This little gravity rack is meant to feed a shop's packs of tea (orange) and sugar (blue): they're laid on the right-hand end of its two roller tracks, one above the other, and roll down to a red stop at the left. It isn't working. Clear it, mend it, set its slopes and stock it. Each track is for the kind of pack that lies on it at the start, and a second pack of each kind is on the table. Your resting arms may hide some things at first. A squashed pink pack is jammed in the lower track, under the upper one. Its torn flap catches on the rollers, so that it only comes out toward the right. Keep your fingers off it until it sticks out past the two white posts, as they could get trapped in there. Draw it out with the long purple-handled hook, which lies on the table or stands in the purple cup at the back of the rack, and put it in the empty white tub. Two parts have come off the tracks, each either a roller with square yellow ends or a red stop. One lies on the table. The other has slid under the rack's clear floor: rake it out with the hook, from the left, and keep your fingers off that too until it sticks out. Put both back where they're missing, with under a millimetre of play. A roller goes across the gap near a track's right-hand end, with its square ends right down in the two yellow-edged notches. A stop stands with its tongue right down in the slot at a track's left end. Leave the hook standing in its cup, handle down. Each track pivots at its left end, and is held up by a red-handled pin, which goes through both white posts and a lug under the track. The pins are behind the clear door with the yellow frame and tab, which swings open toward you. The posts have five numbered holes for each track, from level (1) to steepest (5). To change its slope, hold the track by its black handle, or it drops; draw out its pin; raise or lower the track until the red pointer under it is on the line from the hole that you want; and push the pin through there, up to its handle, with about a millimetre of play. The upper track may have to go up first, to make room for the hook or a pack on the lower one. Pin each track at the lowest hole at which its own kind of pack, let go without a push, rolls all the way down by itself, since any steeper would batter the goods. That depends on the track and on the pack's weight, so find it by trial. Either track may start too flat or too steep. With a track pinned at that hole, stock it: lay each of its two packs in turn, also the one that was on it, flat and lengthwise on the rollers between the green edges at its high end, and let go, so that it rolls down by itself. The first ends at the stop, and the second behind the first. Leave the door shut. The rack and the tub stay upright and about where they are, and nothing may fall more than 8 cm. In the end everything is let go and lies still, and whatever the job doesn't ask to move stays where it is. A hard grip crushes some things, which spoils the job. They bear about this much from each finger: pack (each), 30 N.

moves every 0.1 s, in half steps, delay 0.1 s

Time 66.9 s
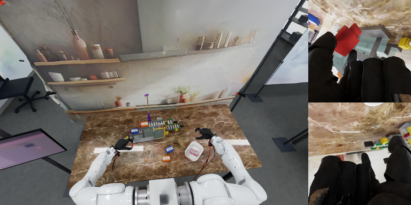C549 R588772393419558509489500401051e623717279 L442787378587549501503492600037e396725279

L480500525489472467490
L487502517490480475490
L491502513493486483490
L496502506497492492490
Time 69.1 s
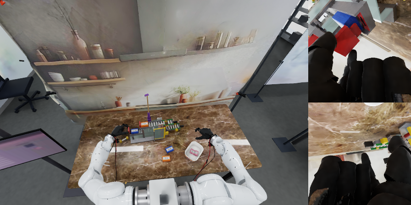C549 R588772393419558509489500401051e623717279 L434772406595529515483504599036e403726294

L504510500
L502506500
hold
hold
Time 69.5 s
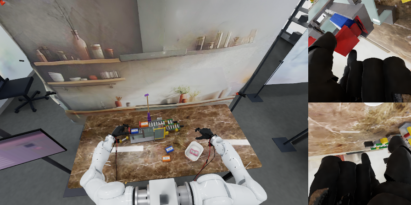C549 R588772393419558509489500401051e623717279 L434773407595529515483504598036e405727295

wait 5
L502504502
L504506504502498496490
L502504502
L500504500
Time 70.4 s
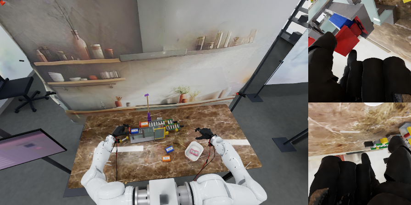C549 R588772393419558509489500401051e623717279 L435774407595528515483503599036e406728296

hold
hold
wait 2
L500504500
L500506500
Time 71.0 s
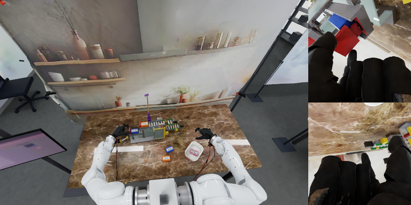C549 R588772393419558509489500401051e623717279 L435774407595527516483503598036e406728296

L500508500
L500508502
L500504502
hold
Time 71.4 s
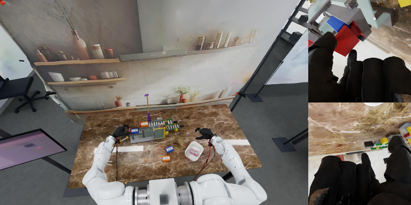C549 R588772393419558509489500401051e623717279 L435776407595527516483503598036e407728297

hold
hold
L500506500
L500512500
L500516500
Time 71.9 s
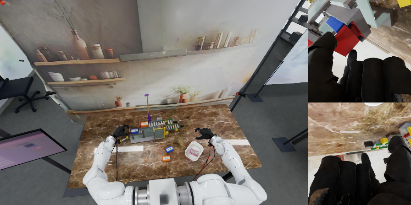C549 R588772393419558509489500401051e623717279 L435777407595527516483503598036e408729297

L500514500
L500508500
hold
hold
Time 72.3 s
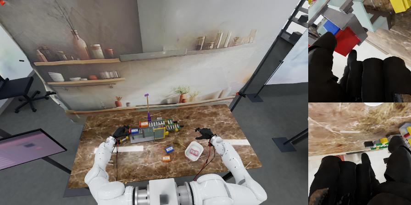C549 R588772393419558509489500401051e623717279 L435779407595527516483503598036e409729299

hold
L500500500502502500526
L500500500502502500526
L500500502500500500520
hold
